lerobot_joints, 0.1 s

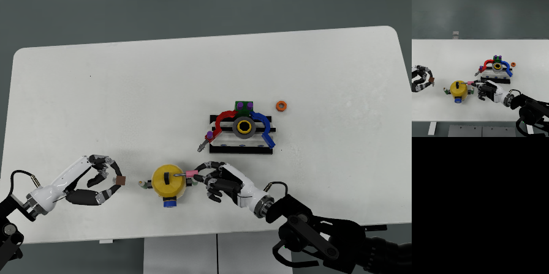R joints 31 -19 18 104 -18 -29 -4, 329 52 140, 31 89 34, 69 4 -72, 14, tips -41 131 186, -46 167 205, -49 122 152, -69 128 142, -89 134 133. L joints -4 64 -47 -94 56 -12 -41, 304 210 189, -9 -99 -4, 98 -10 16, 14, tips 37 103 197, 41 153 209, 44 111 155, 66 115 148, 87 119 142. Camera 158 27 959, 30 0 -95, 0 -100 0
{"right_j1.pos": 31.3, "right_j2.pos": -19.1, "right_j3.pos": 17.9, "right_j4.pos": 103.6, "right_j5.pos": -18.4, "right_j6.pos": -28.7, "right_j7.pos": -3.8, "right_grip.pos": 15, "right_thumb_x.pos": -41.2, "right_thumb_y.pos": 130.6, "right_thumb_z.pos": 185.6, "right_index_x.pos": -45.6, "right_index_y.pos": 167.2, "right_index_z.pos": 204.6, "right_middle_x.pos": -49.3, "right_middle_y.pos": 121.8, "right_middle_z.pos": 151.5, "right_ring_x.pos": -68.9, "right_ring_y.pos": 128.0, "right_ring_z.pos": 141.7, "right_little_x.pos": -88.7, "right_little_y.pos": 134.4, "right_little_z.pos": 132.8, "left_j1.pos": -4.1, "left_j2.pos": 64.4, "left_j3.pos": -46.8, "left_j4.pos": -94.0, "left_j5.pos": 55.9, "left_j6.pos": -11.9, "left_j7.pos": -41.4, "left_grip.pos": 13, "left_thumb_x.pos": 37.5, "left_thumb_y.pos": 102.9, "left_thumb_z.pos": 197.1, "left_index_x.pos": 40.5, "left_index_y.pos": 153.3, "left_index_z.pos": 209.5, "left_middle_x.pos": 43.8, "left_middle_y.pos": 111.4, "left_middle_z.pos": 154.9, "left_ring_x.pos": 65.5, "left_ring_y.pos": 115.3, "left_ring_z.pos": 148.4, "left_little_x.pos": 87.0, "left_little_y.pos": 118.6, "left_little_z.pos": 142.2}

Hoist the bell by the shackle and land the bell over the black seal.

{"right_j1.pos": 31.3, "right_j2.pos": -19.1, "right_j3.pos": 17.9, "right_j4.pos": 103.6, "right_j5.pos": -18.4, "right_j6.pos": -28.7, "right_j7.pos": -3.8, "right_grip.pos": 0, "right_thumb_x.pos": -41.2, "right_thumb_y.pos": 130.5, "right_thumb_z.pos": 185.6, "right_index_x.pos": -45.7, "right_index_y.pos": 166.4, "right_index_z.pos": 204.5, "right_middle_x.pos": -49.2, "right_middle_y.pos": 121.8, "right_middle_z.pos": 151.4, "right_ring_x.pos": -68.9, "right_ring_y.pos": 128.0, "right_ring_z.pos": 141.6, "right_little_x.pos": -88.7, "right_little_y.pos": 134.4, "right_little_z.pos": 132.7, "left_j1.pos": -3.3, "left_j2.pos": 60.1, "left_j3.pos": -46.8, "left_j4.pos": -99.0, "left_j5.pos": 49.6, "left_j6.pos": -9.2, "left_j7.pos": -36.7, "left_grip.pos": 0, "left_thumb_x.pos": 37.5, "left_thumb_y.pos": 102.8, "left_thumb_z.pos": 197.1, "left_index_x.pos": 40.5, "left_index_y.pos": 153.4, "left_index_z.pos": 209.5, "left_middle_x.pos": 43.8, "left_middle_y.pos": 111.4, "left_middle_z.pos": 154.9, "left_ring_x.pos": 65.5, "left_ring_y.pos": 115.3, "left_ring_z.pos": 148.4, "left_little_x.pos": 87.0, "left_little_y.pos": 118.6, "left_little_z.pos": 142.2}
